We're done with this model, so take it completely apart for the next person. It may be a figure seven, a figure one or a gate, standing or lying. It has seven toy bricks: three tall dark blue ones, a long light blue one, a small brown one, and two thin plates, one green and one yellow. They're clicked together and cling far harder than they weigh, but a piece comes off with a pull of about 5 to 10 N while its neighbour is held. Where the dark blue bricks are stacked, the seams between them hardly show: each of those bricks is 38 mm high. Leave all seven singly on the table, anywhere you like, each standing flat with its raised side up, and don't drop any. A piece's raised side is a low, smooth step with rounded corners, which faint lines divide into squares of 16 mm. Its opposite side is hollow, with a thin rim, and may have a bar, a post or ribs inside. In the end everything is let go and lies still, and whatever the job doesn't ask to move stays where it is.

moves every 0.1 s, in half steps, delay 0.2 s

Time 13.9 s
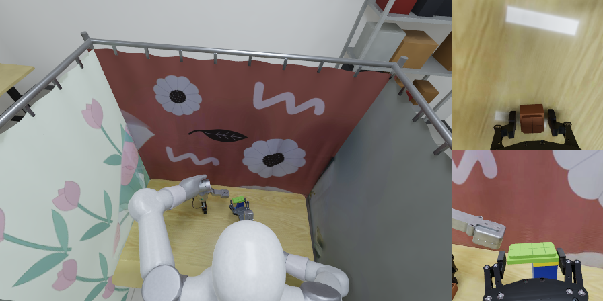C551 R523772383478498598598500522070e604741285 L477804385501600501521501402045e438689335

R514508497 L528388502
R520502499 L570390504
R520498501500502502500 L598404502e539466510
R512496499500502502476 L616414495e557474515
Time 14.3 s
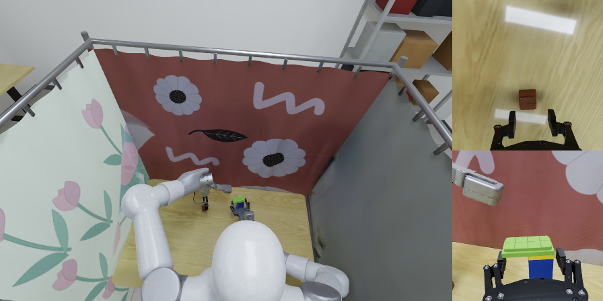C551 R526774383478498598598500522070e605741285 L483784385500600501523501403045e438679335

R506498500500500502476 L616416497500500498500
R504500500500500500484 L618432499
L618450501
L604478496498502500500
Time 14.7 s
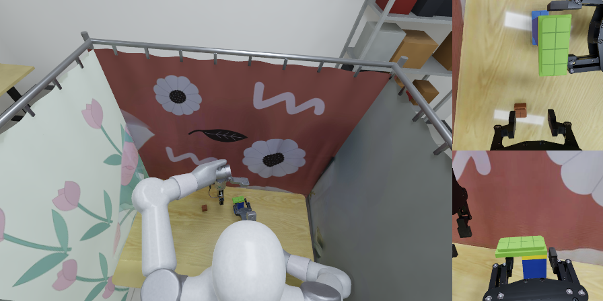C551 R527774383478498598598501522048e606741284 L503770384500600501522501403045e448674337

L590494499
L564502498
L544504495
L522502499
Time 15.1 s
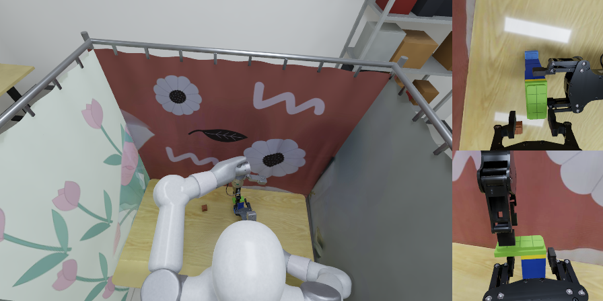C551 R527774383479498598598501521047e606741284 L523765384500600500521500402045e464673338

L508500498e512494497
Le506492498
L498496502
L502498500
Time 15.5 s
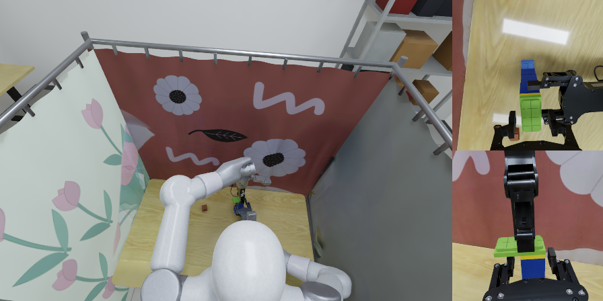C551 R527774383479498598598500521047e606741284 L527766384500600500522500402045e469674338

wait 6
R502498500 L502512500
R504496500 L502524500
R504498500 L502526498
L502520498
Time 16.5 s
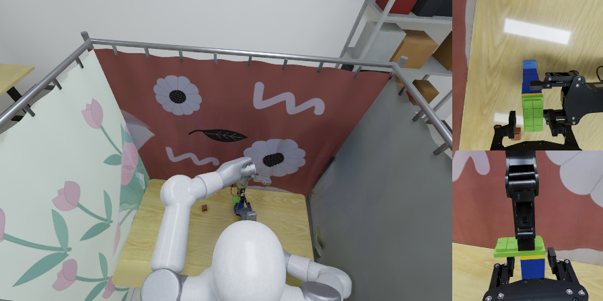C551 R528773383479498598598500521047e606741284 L527768384500600500522500402045e469674338

L502510498
L500504498
R500498500500500500473 L500502498500498500473
R498498500500500500473 L500502498500498500473
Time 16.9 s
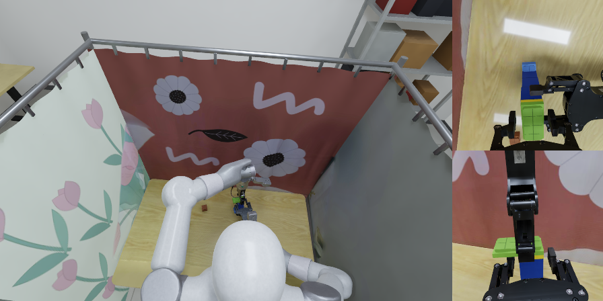C551 R528773383479498598598500521047e607741284 L527770384500600500522500402045e470676338

R500500500500500500483 L500502498500500500483
R500500500500500500490 L500502498500500500490
R500500500500500500490 L500502498500500500490
R500500500500500500490 L500502498500500500490
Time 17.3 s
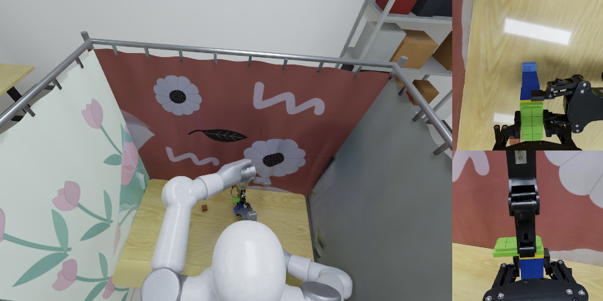C551 R528773383479498598598500521031e607741284 L527770384500600501522501403030e470676338

L500498498
L500494498
L500490498
L500484500e506480496
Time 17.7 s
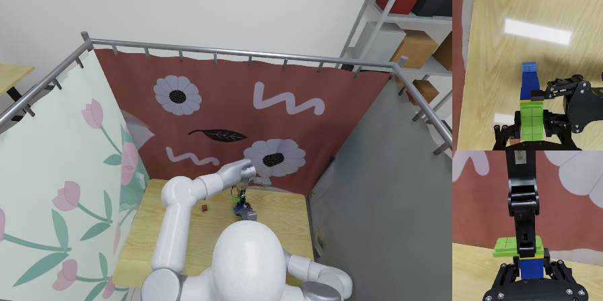C551 R528773383479498598598500521031e607741284 L527770384500600501522501403030e469676338

L500482500e508476496
L500482502
L500486504
L502488502
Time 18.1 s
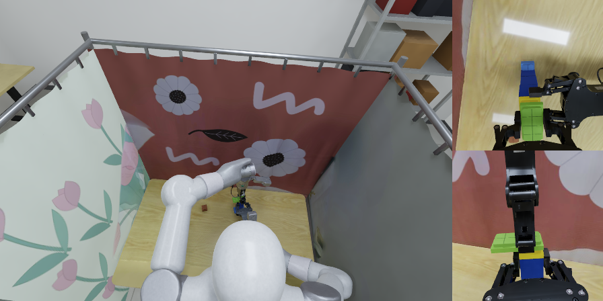C551 R528773383479498598598500521031e607741284 L527767383500600500523500403030e470673337

L500494502
L500496502
hold
hold
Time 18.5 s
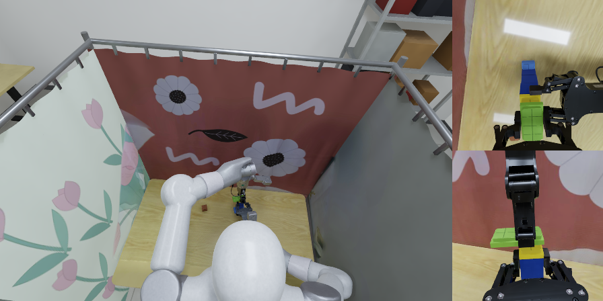C551 R528773383479498598598500521031e607741284 L527766383500600501522501403030e468672337

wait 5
L478498505
L454496509
L421502519
L403510522
L401550520
L413584515
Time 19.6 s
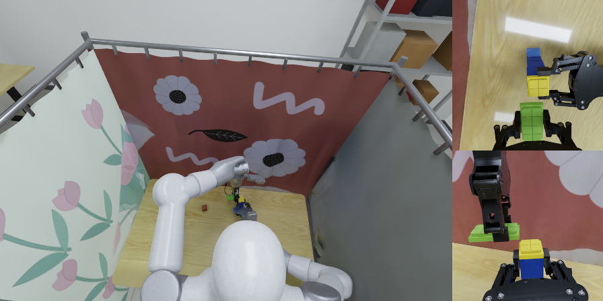C551 R528773383479498598598500521031e607741284 L514766386500600501522501402030e461672338

L430612506
L444616503
L458608502
L464596502
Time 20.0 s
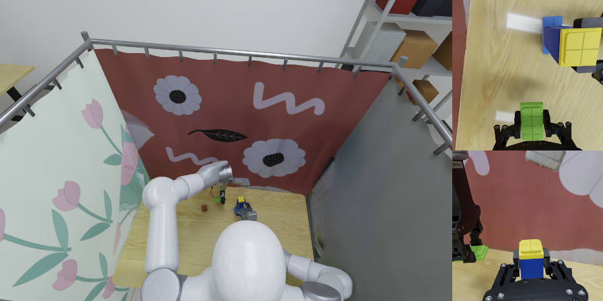C551 R528773383479498598598500521031e607741284 L500786389500600501522501402030e453680338

L478576501
L488564499
L496544500e502542496
L496530500e498534496
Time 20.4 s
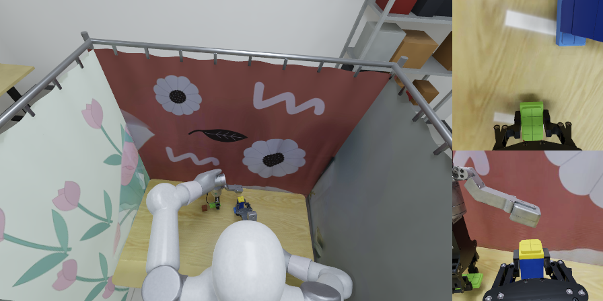C551 R528773383479498598598500521031e607741284 L495800390500600501523501403030e453689338

R500500500500500500516 L502514498500498498516
R500500500500500500516 L498506500500500500516
R500500500500500500512 L500502500500500500512
hold
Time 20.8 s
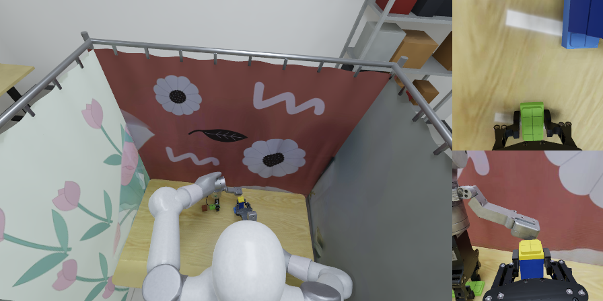C551 R528773383479498598598500521038e607741284 L495805390500600501522501402038e454695338

hold
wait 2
R498514504488500499500 L500478500
R498528506476500495500 L500456500
R496518506478498495500 L504422504
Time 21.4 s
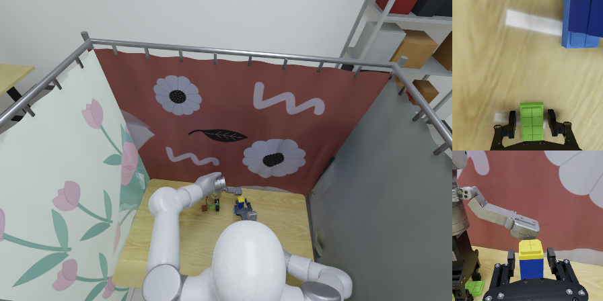C551 R528775383479503598598501521045e607740284 L495804389500600501522501402045e453693338

R496510506484498497500 L510404501
R498502504492498498500 L534394500
R496496502 L556396495
L574402490
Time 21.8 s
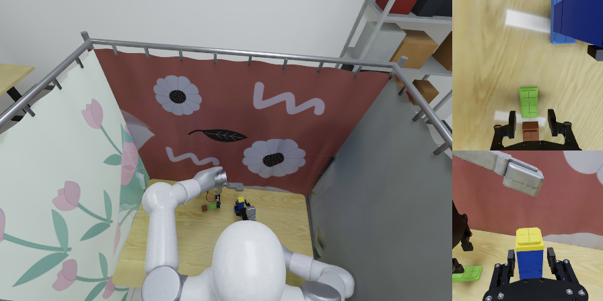C551 R528779384479516597598501521045e608739285 L497787389499600501523501403045e452683338

L580406489
L585432487
L591454489
L579480487
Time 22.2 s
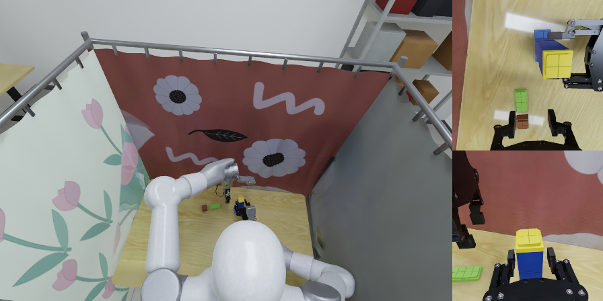C551 R528779384479516596598500521045e608739285 L513770386500600501523501403045e458675338

L568494490
L548502491
L536504492
L518502497
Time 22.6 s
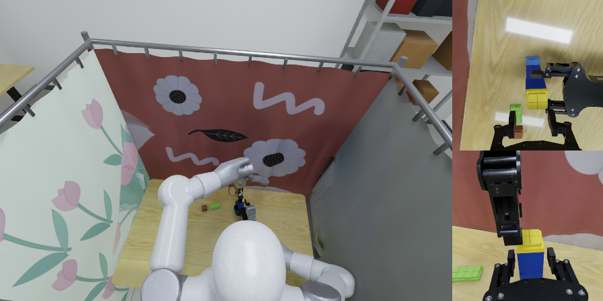C551 R528779384479516596598500522045e608739285 L527767384500600501522501402045e468674338

L506502496
hold
hold
hold
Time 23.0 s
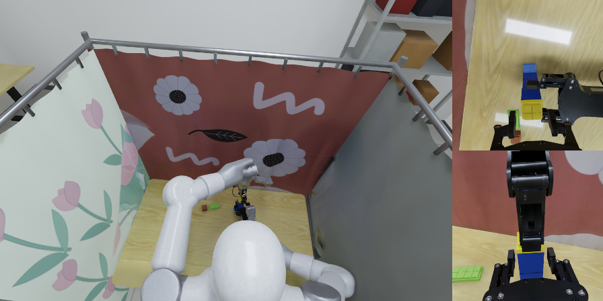C551 R528779384479516596598501522045e608739285 L529768384500600501522501402045e471676338

hold
L500512500
R498498500 L500522500498498500500
L500522500
L500516500
L500508500
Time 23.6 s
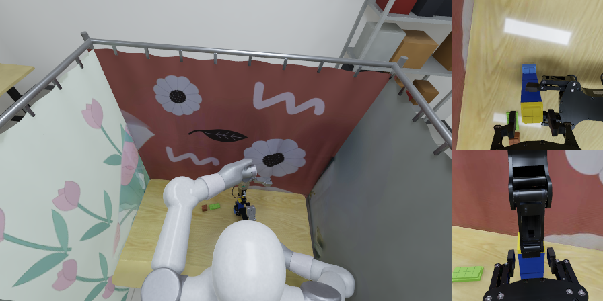C551 R527779384478516596598501522045e608739285 L529770384500600500523500403045e471677338

hold
R500500500500500500474 L500502502500500500474
R500500500500500500474 L500502500500500500474
R500500500500500500483 L500500500500500500483
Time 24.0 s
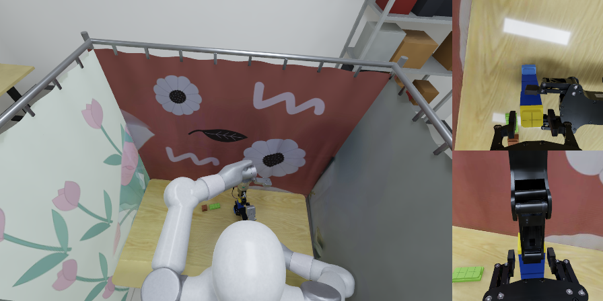C551 R527778384478516596598501522037e608739285 L529772384500600500523500403037e471678338

R500500500500500500489 L500500500500500500490
R500500500500500500489 L500500500500500500490
R500500500500500500489 L500500500500500500490
L500496500
L500494500
L500488500
L502484500
L502482500
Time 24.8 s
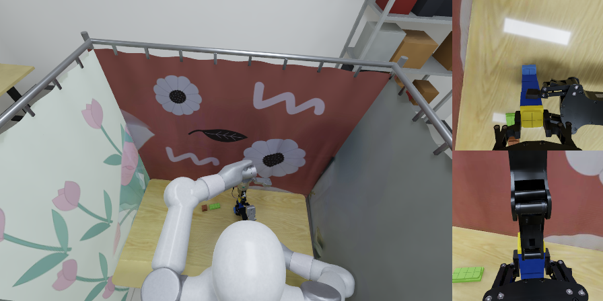C551 R527778385478515596598501522031e608739285 L528771384500600500523501403030e471678338

R502506498 L502480498
R502504498 L502484498e502478496
L500488502e504480496
L496494506
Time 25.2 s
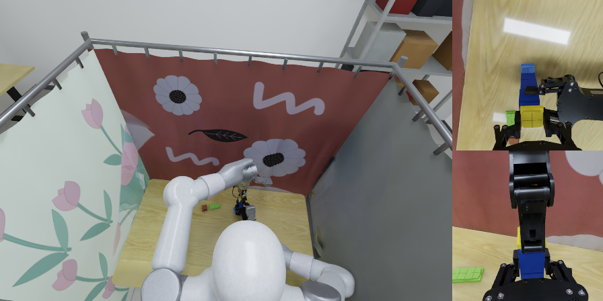C551 R527778385478516596598501522031e608739285 L529768383500600500523500403030e471676338

hold
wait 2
L480496509
L461496516
L430502530
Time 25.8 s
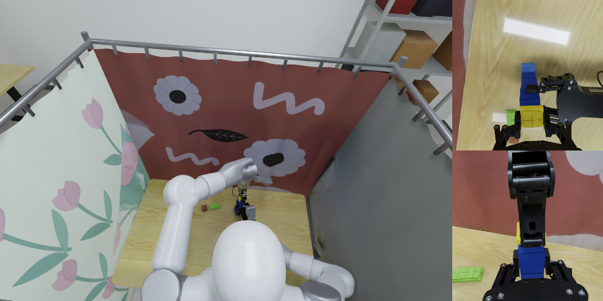C551 R527778384478516596598501522031e608739285 L528767383500600500523500403030e471674337

L414508533
L418548533
L433584526500500502490
L457610511
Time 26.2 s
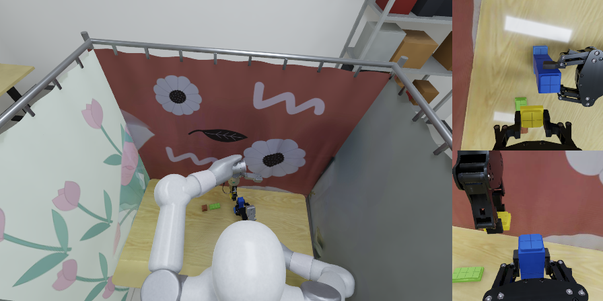C551 R527778384478516596598501522031e608739285 L515769389500600501523501403030e464674338

L472614506
L486602501
L490590499
L494570500e512564493
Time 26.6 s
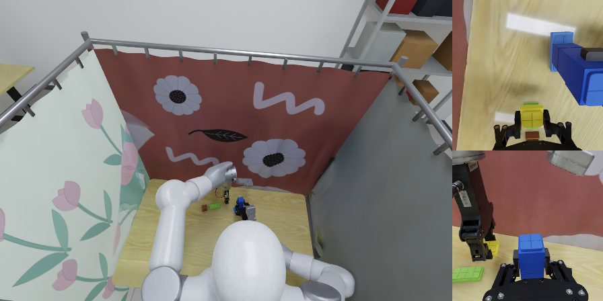C551 R527778384478516596598501522031e608739285 L507790392500600501523501403030e463686339

L496560498e510558491
L504540494
L502526496
R500500500500500500516 L500512502500500500517
